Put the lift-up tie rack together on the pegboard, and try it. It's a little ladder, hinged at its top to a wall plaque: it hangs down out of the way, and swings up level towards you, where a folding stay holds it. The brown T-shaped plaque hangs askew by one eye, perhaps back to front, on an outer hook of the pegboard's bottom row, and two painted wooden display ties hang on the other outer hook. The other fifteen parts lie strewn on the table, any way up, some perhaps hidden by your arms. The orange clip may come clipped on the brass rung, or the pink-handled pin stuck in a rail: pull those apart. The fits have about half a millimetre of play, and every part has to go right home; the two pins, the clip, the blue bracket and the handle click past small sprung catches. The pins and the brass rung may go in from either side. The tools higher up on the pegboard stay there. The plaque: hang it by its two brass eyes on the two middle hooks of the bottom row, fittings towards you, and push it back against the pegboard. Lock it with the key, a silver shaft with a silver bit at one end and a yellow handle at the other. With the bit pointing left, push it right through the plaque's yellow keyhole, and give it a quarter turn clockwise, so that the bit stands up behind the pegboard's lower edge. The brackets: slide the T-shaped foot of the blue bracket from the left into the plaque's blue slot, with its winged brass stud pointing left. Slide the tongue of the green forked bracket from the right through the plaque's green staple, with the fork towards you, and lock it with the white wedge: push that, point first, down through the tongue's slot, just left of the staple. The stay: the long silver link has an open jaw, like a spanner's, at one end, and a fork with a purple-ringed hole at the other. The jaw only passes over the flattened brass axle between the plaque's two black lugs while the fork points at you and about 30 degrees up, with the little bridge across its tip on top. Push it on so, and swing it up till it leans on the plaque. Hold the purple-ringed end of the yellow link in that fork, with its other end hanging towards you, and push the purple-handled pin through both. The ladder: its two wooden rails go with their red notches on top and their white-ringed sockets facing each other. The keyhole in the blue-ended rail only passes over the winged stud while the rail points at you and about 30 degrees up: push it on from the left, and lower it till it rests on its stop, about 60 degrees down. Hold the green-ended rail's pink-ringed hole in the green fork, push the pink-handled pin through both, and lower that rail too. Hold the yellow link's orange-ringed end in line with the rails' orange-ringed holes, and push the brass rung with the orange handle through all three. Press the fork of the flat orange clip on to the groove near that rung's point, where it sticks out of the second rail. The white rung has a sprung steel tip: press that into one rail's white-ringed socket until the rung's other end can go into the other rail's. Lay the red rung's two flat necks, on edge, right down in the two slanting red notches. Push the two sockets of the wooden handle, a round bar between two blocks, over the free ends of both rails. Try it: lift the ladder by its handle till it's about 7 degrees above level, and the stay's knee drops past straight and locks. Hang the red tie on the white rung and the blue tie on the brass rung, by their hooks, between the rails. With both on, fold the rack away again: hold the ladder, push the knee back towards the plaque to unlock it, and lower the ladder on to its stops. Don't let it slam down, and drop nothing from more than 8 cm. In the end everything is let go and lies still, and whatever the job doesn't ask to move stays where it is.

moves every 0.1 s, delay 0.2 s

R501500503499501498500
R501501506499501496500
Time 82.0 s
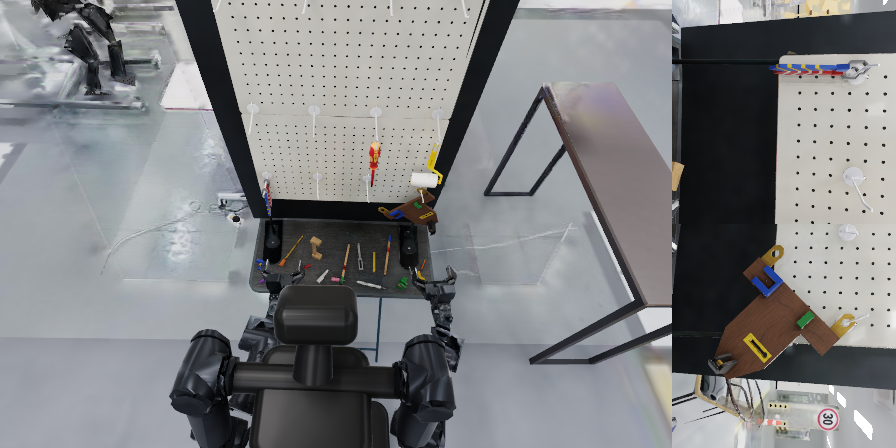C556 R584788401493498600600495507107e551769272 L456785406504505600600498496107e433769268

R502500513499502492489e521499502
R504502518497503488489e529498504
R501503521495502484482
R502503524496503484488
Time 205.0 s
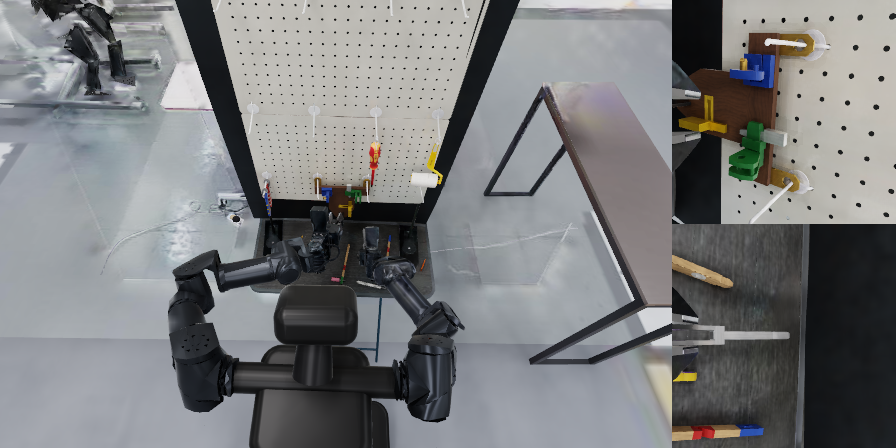C556 R530825432492572569600506506017e570755324 L499757426528536589595480477025e404734345

R480486479508493508490 L483516477492508494500
R479484477509492508490 L482516475492509493500e469501474
R480488477507493507490 L482516478493507494500e474501476
R479487478507493507490 L483518477492507494500
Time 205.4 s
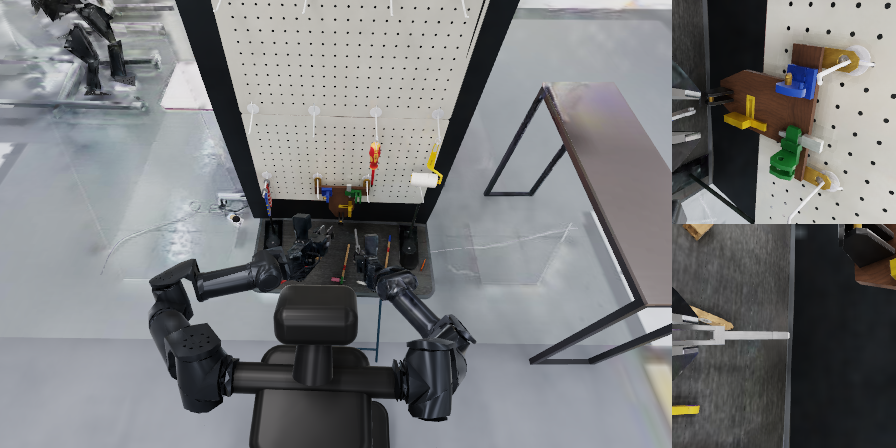C556 R522819424478561576597515517017e576758315 L492764416543543580590468469025e391733337

R478484478509493508490 L482518475491508494500
R480486478508493507490 L481516477492507495500
R480488476507493507490 L482516477492508494504
R478484477508493508490 L482518475491509493500
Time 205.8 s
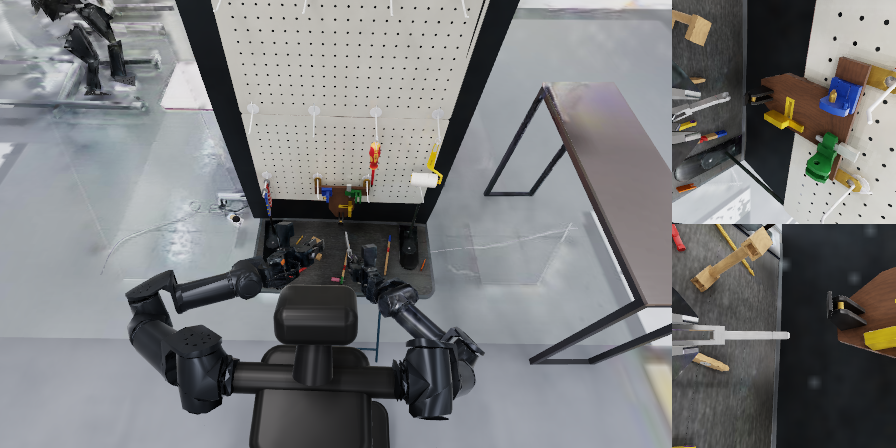C556 R514814415465550579594521528017e581759306 L485770407555547569583457464025e381731328

R479486478507493508490 L481518478492507495500
R479486478507493508490 L483516478493506496500
R478484477509493508490 L484516477492507495500
R480486478508493507490 L485516479493507495500
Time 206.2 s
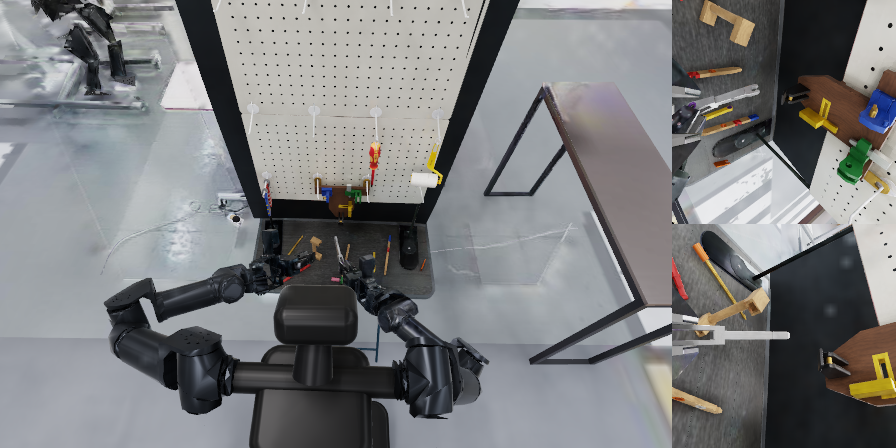C556 R506807407452536580588527540017e583760300 L479776398567548557574445460028e373726321

R480487477507493507490 L488512487495504497500
R480483478508493508490 L492510490496502499500
R480485479507493508490 L495507492497502499500
R483488482506495506490 L496506495
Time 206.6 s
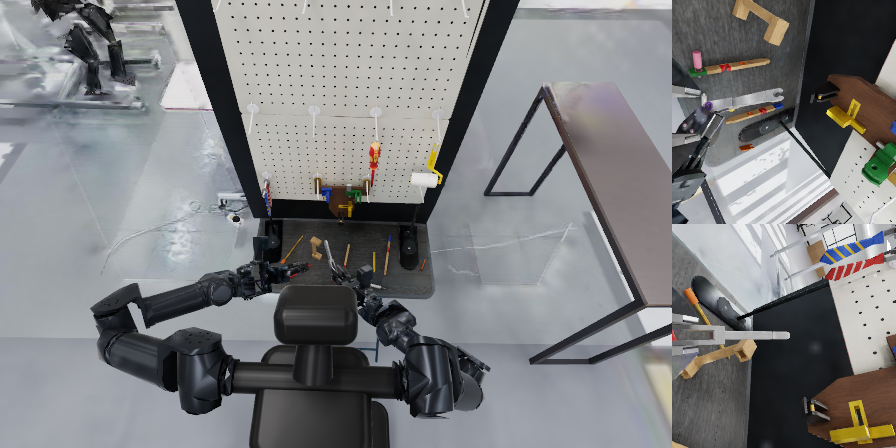C556 R497801398441521578580530552017e583760295 L474780392573548548567438459028e370723317

R486490486505496505490 L498504498
R488492488504496505490 L500503499
R491493492503497504490 L500502499
R492495493503498503490 L500502498
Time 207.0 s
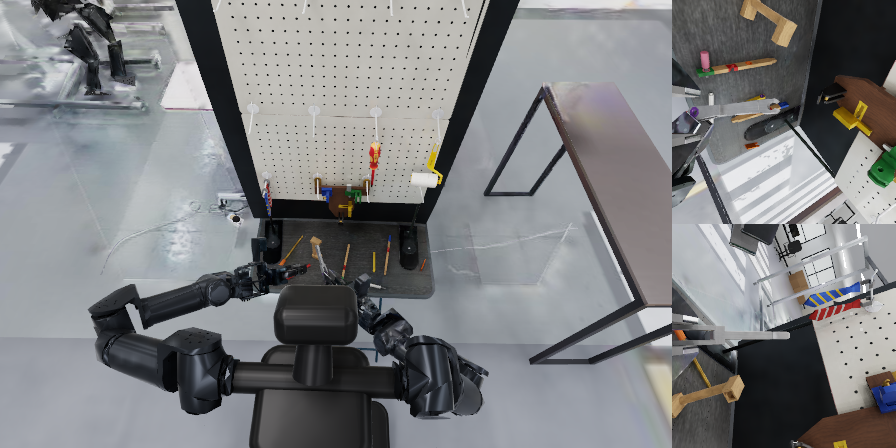C556 R492797392435511575574531560017e582761292 L473781391574548547567438459028e369723316

R493495495503498502490 L500502498
R494496495502498502490 L500502499
R494494495502499502490 L500502499
R494494495502499502490 L500502498
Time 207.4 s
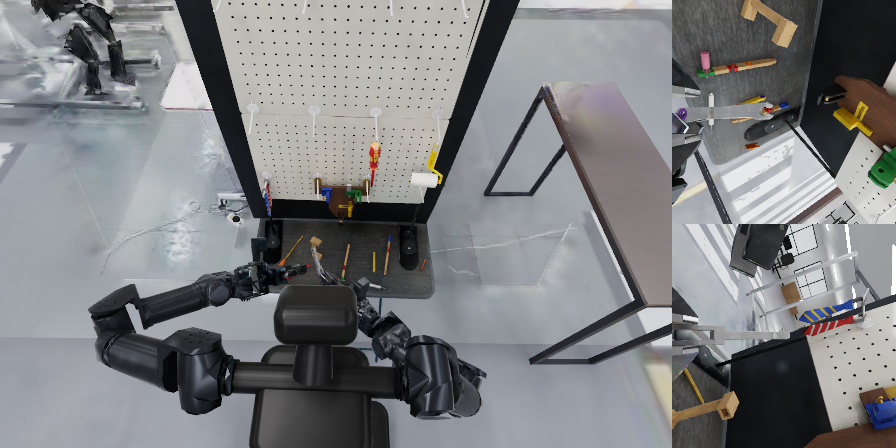C556 R490795390432507573571531563017e581762291 L473781391574548547567438460028e369723316

R494494495502498503490 L500502498
R496495498502499502490 L500502499
R498498499e496502496 L500502499
R498498500 L500502498
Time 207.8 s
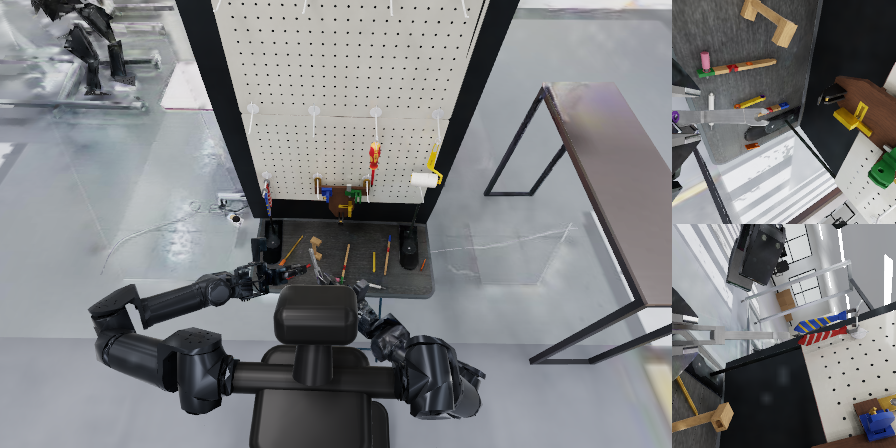C556 R488794388431504572570531565017e580762290 L473781391574548547567438460028e369723316

R499497501 L500502498
R499496501 L500502499
R499497501 L500502499
R499497501 L500502498
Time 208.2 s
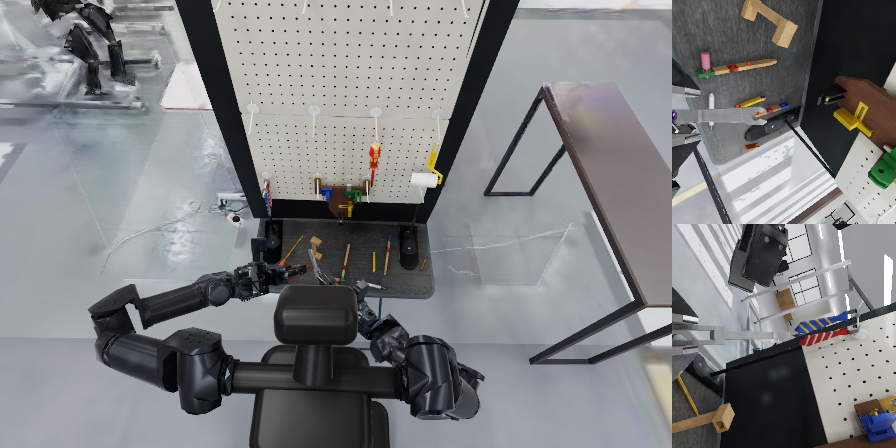C556 R488795388431504573570531565017e580763290 L473781391574549547567438460028e369723316

R499497501 L500502499
R499497501 L500502499
R499497501 L500502499
R500497501 L501501498
R500498501 L501501498
L500501499
L500501499
L504504501
L508507502
L513511504
L514512506
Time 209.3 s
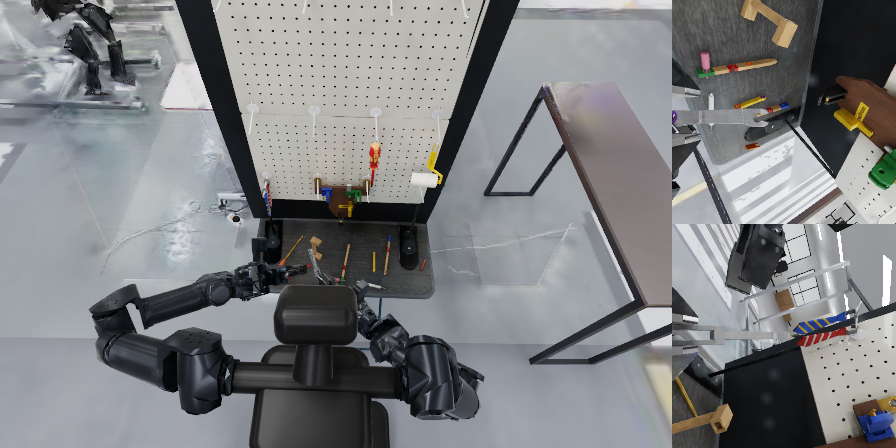C556 R488794388431503572570531565017e580763290 L474782391574549547567437460028e370724317

L513511506500500499500
L509508504
L508507502
L507505503
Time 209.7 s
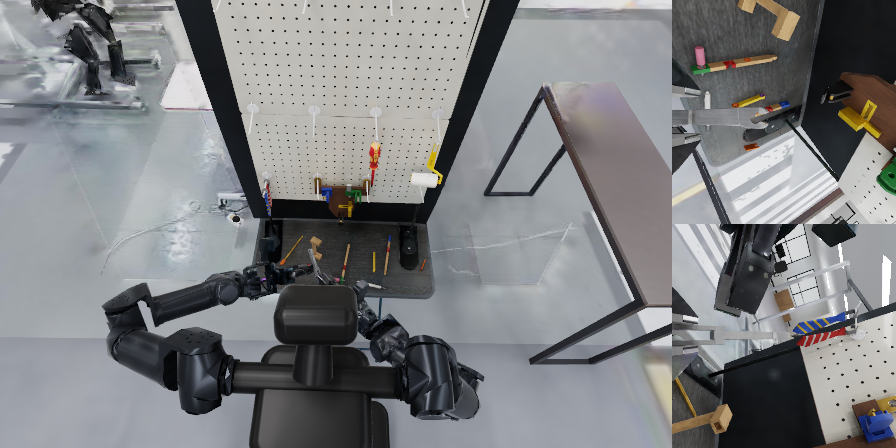C556 R488794388431503572570531565017e579763290 L479785393574548547566437459028e373728320

L507505503
L506505503
L506505503
L505504503
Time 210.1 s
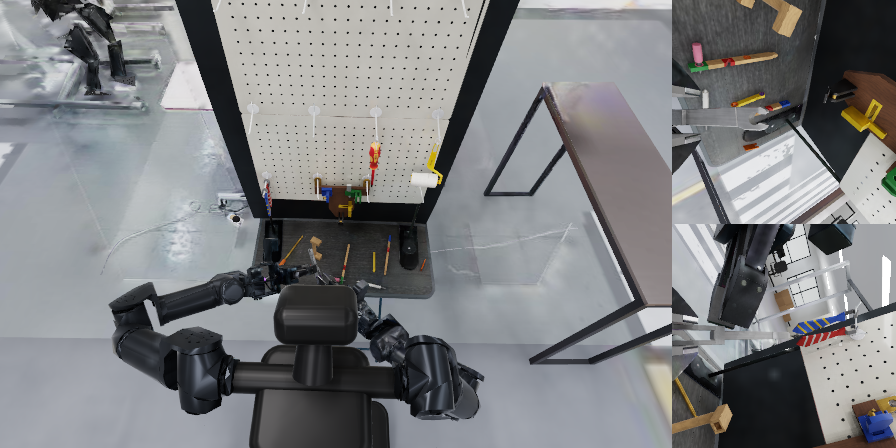C556 R488794388431503572570531565017e579763290 L482787395574548547566437459028e376730322

L504503502
L502501502
hold
L501500501501500500472
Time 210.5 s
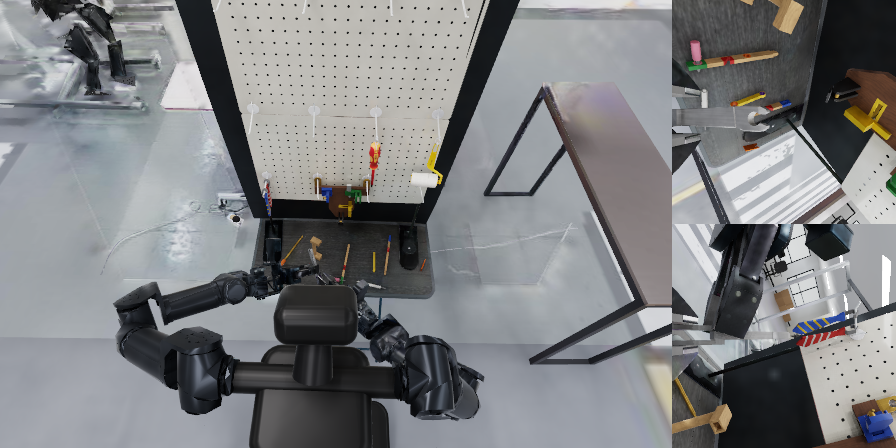C556 R488794388431503572570531565017e579763290 L483789395574548546566437459028e377732323

L501500500501500500472
L501500500500500500482
L499502501499500500488
L499502501500500500488
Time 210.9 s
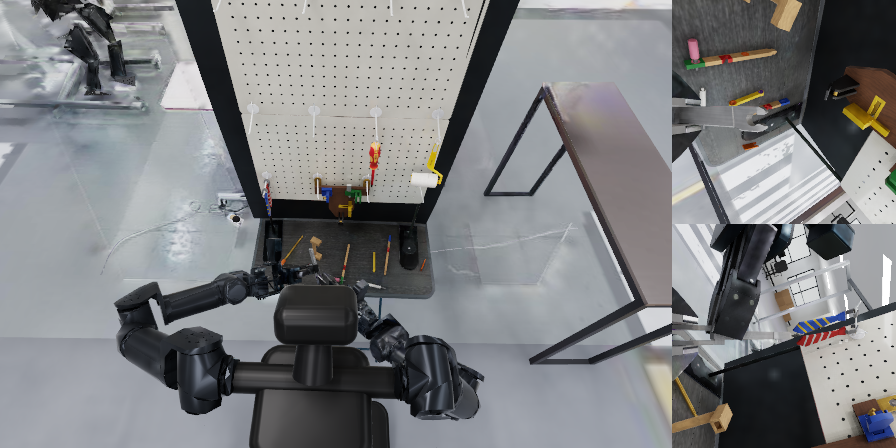C556 R488794388431503573570531565017e579763290 L484788395575547547566437459013e377732323

L499501501500500501488
hold
hold
hold
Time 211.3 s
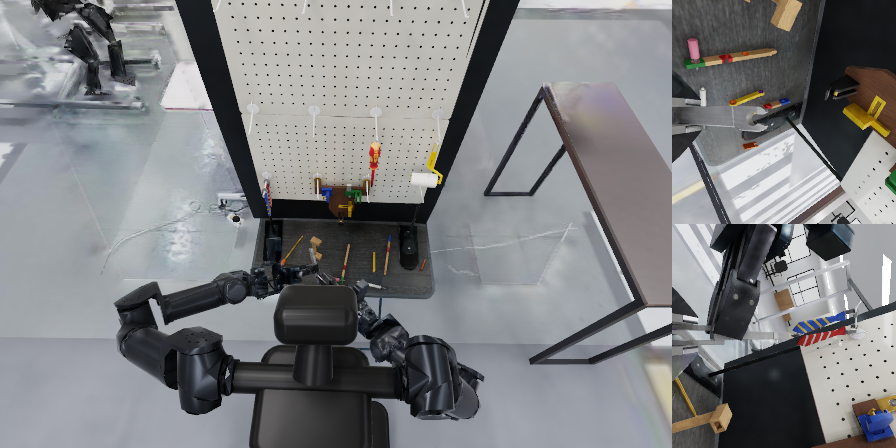C556 R488794388431503573570531565017e580763290 L484788395575547546566437459013e377732323

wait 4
R500500499500499500514
R500500499500499500505
hold
R501503500 L502499498
R501503500 L502499498
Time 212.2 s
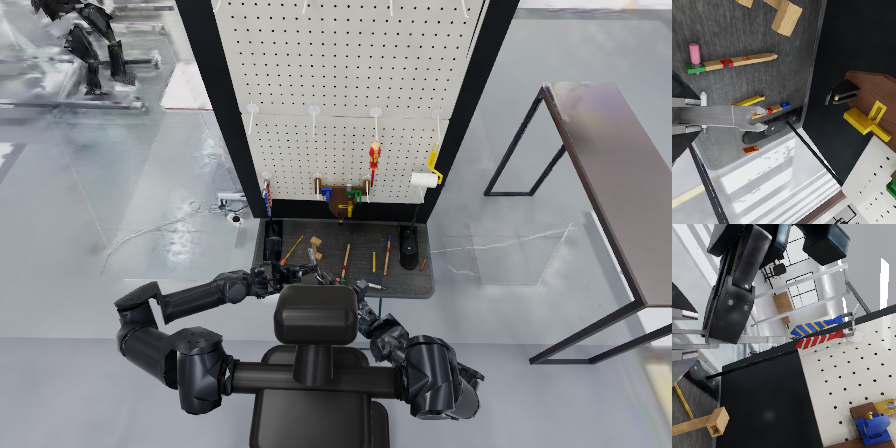C556 R487793388431502572569531565023e580763290 L483789396574549547567438459013e377732323

R501503500 L502499499
R501502500499501500505 L502499499
R501502500499501500505 L502499499
R504501496499500500505 L502498499
R507501492 L502498499
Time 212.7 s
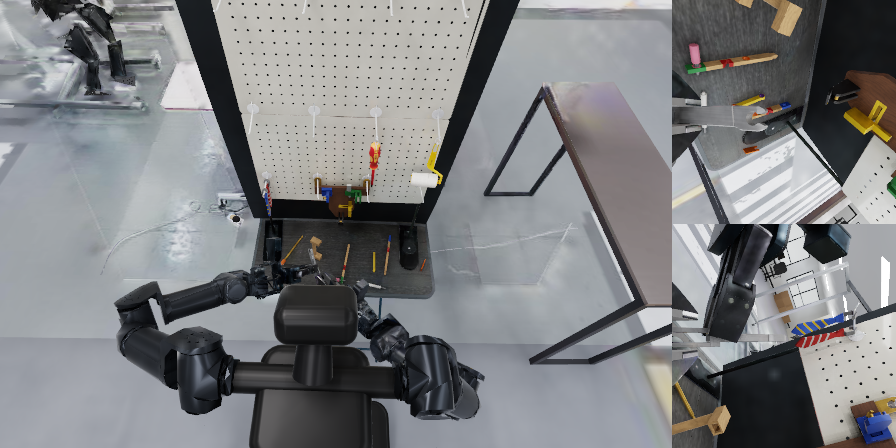C556 R488793388431503572569531565025e580762289 L483789396574549547567438459013e377732323

R513501487 L502499499
R517500483501501500500 L502499499
R518498484503503500500 L502498499
R517496486504505500500 L502498499
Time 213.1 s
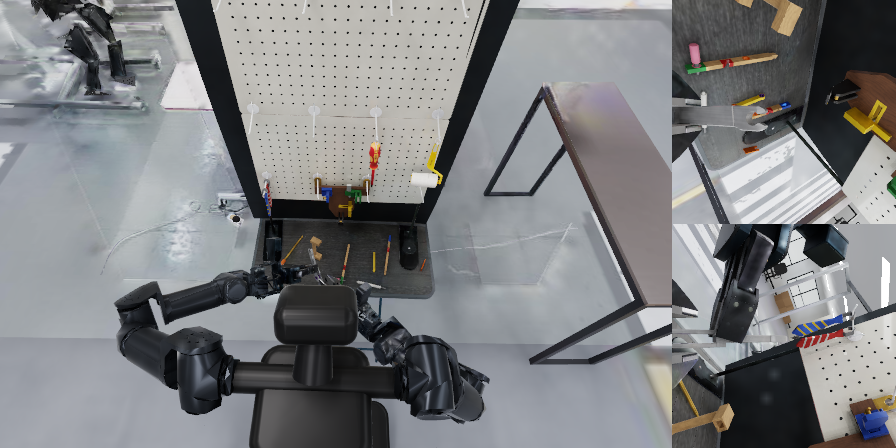C556 R492793384431502572569531565027e583761286 L483789396574549547567438459013e377732323

R510497492503504501500 L505496499497501496490
R504501497 L507493499494502494490
R505496499505505500500 L510488501491504492490
R509489498510510501500 L513483503489505490490
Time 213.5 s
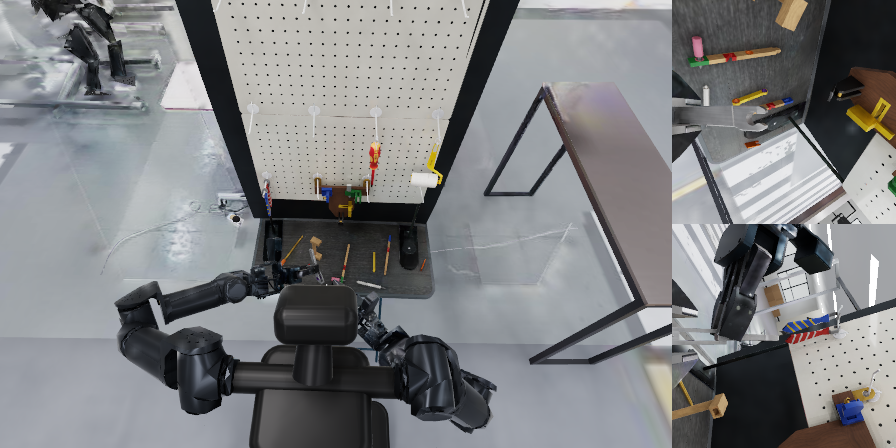C556 R496792380434499575572529563027e584760282 L485789395577548543563433462013e378732324

R509489497511512502500 L514482505489506489490
R509490497511512502500 L514482505488506489490
R509489498511513502500 L514482505488505489490
R509489499511513502500 L515482504488505488490
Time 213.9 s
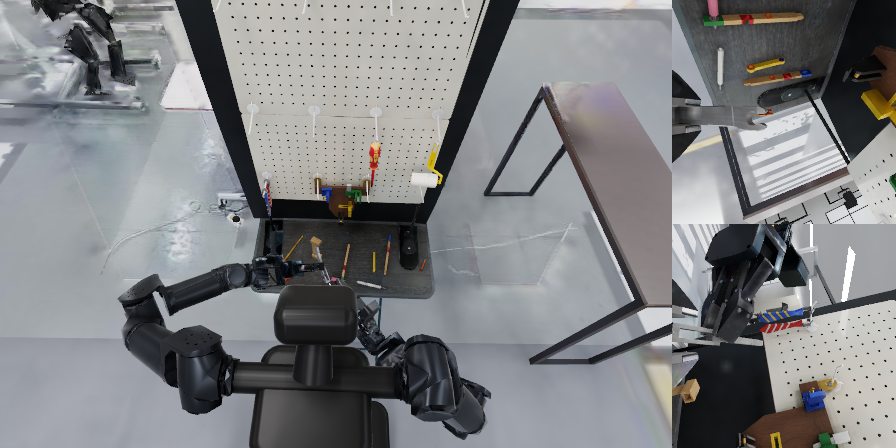C556 R499785379446484583580520556027e579763278 L491783394587542527549418471013e381731329

R509488499511513502500 L515483503487506488490
R510488499512513502500 L514483504487506489490
R510489499512513503500 L514483505488506489490
R510490500511513502500 L514484503488506489490
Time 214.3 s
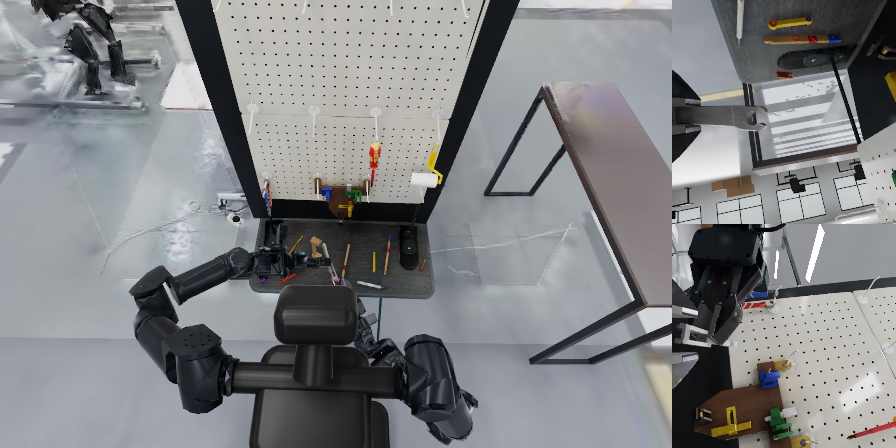C556 R503779379462466586589512544027e570766276 L497776394595530512531406485013e388732336

R510488500511513502505 L514484503487505489490
R511487500512513502505 L515484503487505489490
R510488501511512502500 L514486503488505489490
R509489502510511502500 L513487503489505490490
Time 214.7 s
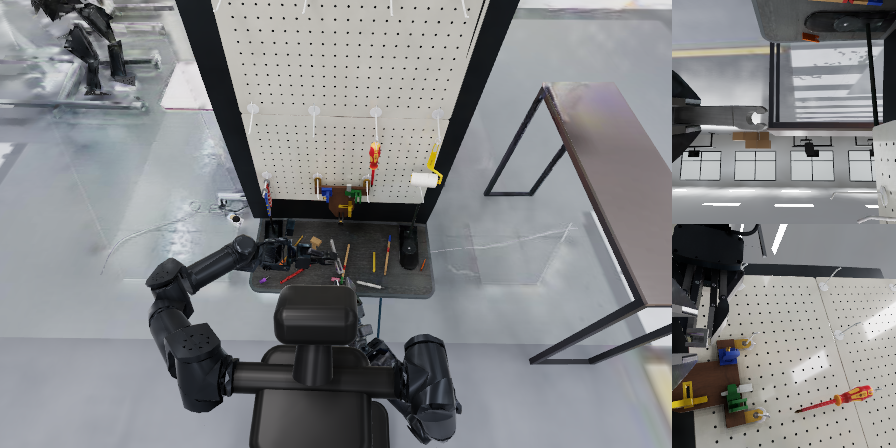C556 R506773377478450584595508529031e560769277 L503769394599514500514401502013e397732342

R507492502507508502500e495502515 L508491503492504494490
R506496503504505501500e505500515 L506493502495502496490
R501498501 L502496502498500498490e507503501
hold
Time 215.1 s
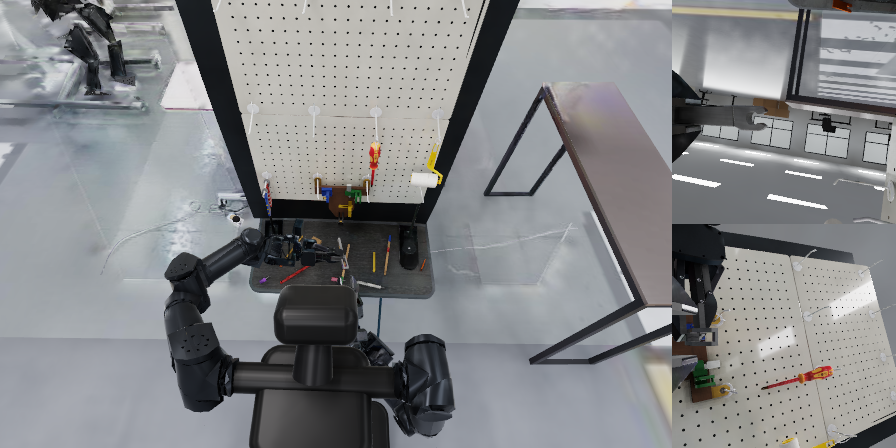C556 R509769378489441580598507519031e554770281 L507765395600504493505401514013e405733347

hold
hold
hold
hold
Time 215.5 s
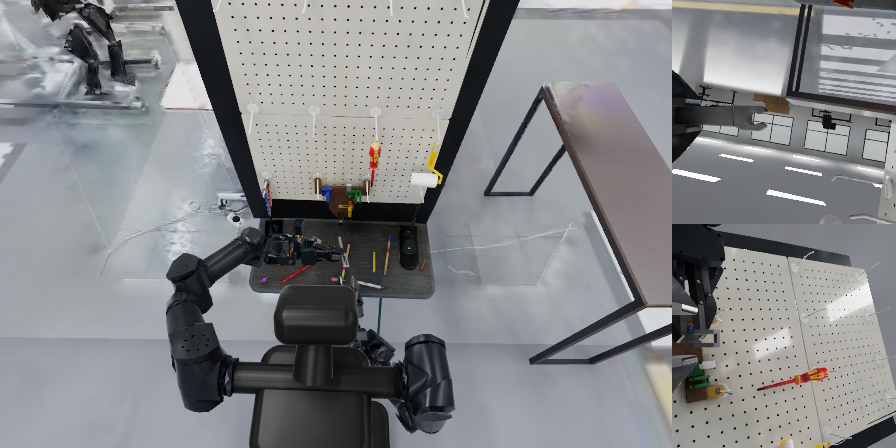C556 R509769378489440579598507519032e555770283 L507764395600503493504401514013e405733347

R499498504
R499496508501501501500
R499492513
R499491515e509499518
R498491513501500500500e512498519
R497492509
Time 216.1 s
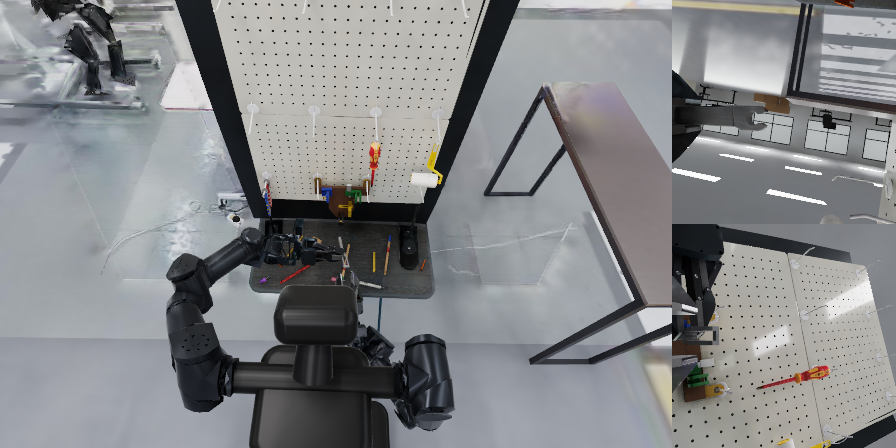C556 R509768381491440580598508517032e555770285 L507764395600503493504401514013e405734347

R497492510
R498491512501500500500
R498492509e506498514
R498495506e508498512
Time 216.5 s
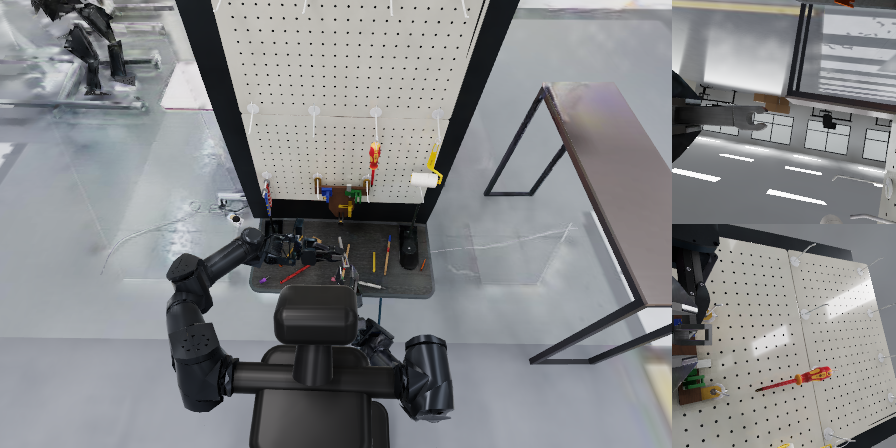C556 R509765386490439579598507518032e558769290 L507764395600503493504401514013e405734347

R498497503
R499498501
R500499500500500500469
R500499500500500500469
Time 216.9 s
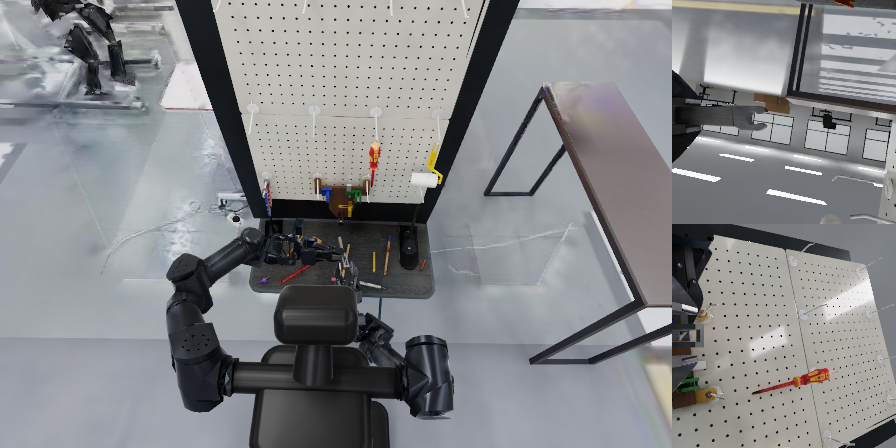C556 R508764388490439578598507518032e560769293 L507764395600503493504401514013e405734347

R500499500500500500480
R499499500500500500484
R500500500500500500484
R500500500500500500484
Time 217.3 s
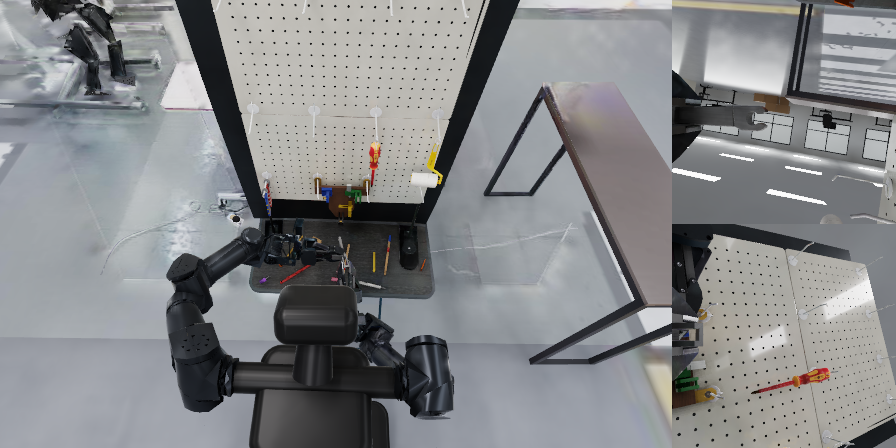C556 R508763388490439578598507518017e560769293 L507764395600503493504401514013e405734347

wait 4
L500500500500500500514
hold
hold
L500500500500500500494
L500500500500500500492
L500500500500500500494
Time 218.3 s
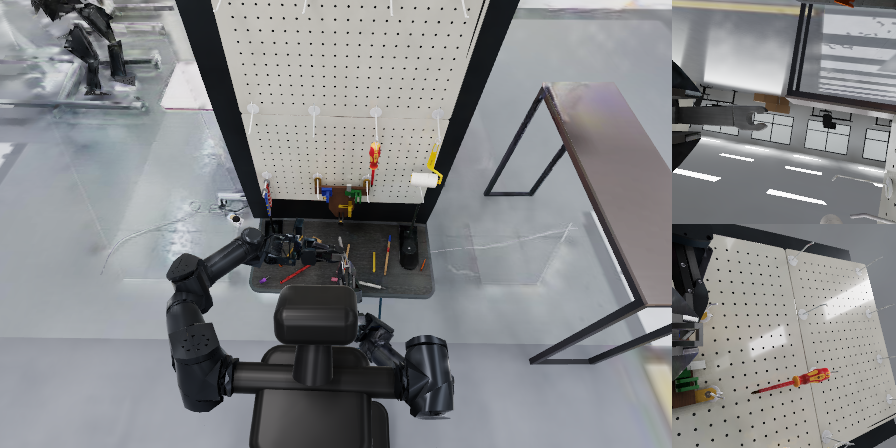C556 R508763388490439578598507518017e560769293 L507764395600503493504401514024e405734347

hold
hold
hold
hold
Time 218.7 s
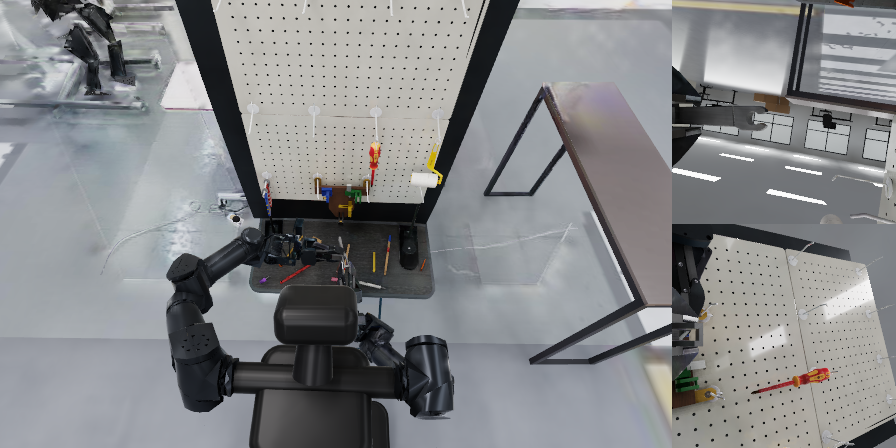C556 R508763388490439578598507518017e560769293 L507764395600503493504401514018e405734347

L500500500500500500505
L500500500500500500505
L495500500500500500505
L490500500
Re507498507 L481500502
Re508497509 L476500502
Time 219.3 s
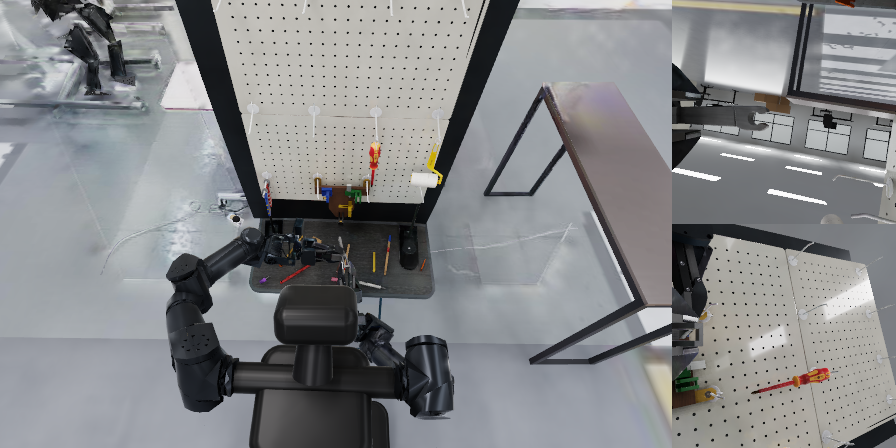C556 R508763388490439578598507518017e561768294 L505764395600503493504401514023e404733347

R499498501 L475504503503498498500
R499498502 L477508501506497497500
R499502509497501500490 L487507499503498498500
R498505517494503499490 L496501500
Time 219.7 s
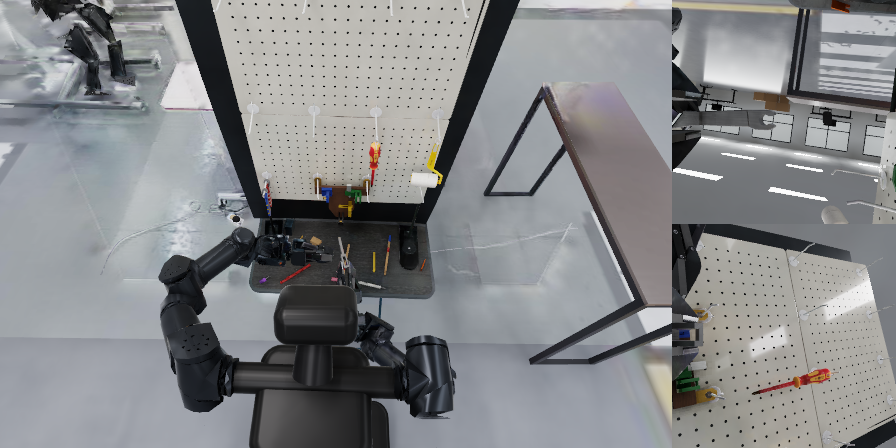C556 R508764388490439578598507518017e562768295 L496767395600501494502401510023e401733345

R495507525491505498490 L495507498505497497500
R494508531488506497490 L489517495510495495500
R495504523492504498490e501498509 L489517493507496496500
R496504523492504499490e501498512 L492516493507495496500
